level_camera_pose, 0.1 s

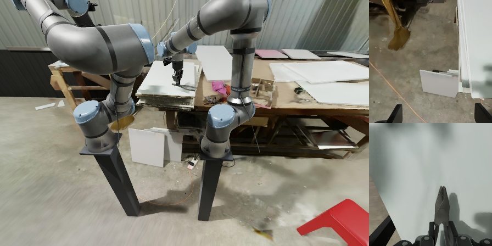R -45 477 1055, 0 100 0, 40 0 92, 20. L -492 194 962, 0 88 47, 100 1 -2, 87. Camera 1483, 0 62 78, 100 0 0
R489619514500600500540500592020 L377549490500588547600501498087

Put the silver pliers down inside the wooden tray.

R489605514500600500540500592000
